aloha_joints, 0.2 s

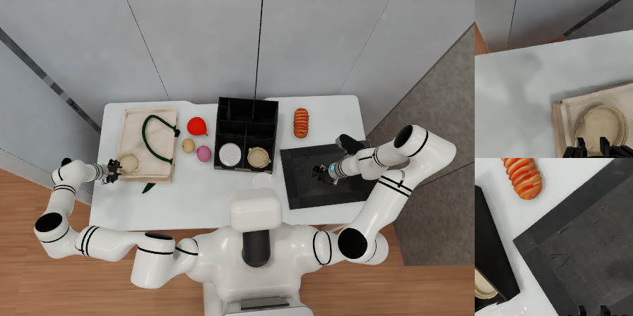R joints 87 51 -41 108 55 7 -54, 283 -269 130, 13 22 -97, -50 -83 -26, 22. L joints -15 -50 -48 -63 -114 43 123, 349 507 121, 33 -7 -94, 92 -20 34, 23. Camera -40 37 1278, 34 0 -94, -4 -100 -1
[-0.266, -0.878, -0.839, -1.105, -1.987, 0.750, 2.152, 0.36, 1.512, 0.890, -0.716, 1.884, 0.957, 0.119, -0.936, 0.34]

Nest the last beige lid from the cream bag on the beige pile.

[-0.265, -0.878, -0.841, -1.109, -1.989, 0.753, 2.150, 0.37, 1.512, 0.890, -0.716, 1.884, 0.957, 0.119, -0.936, 0.36]
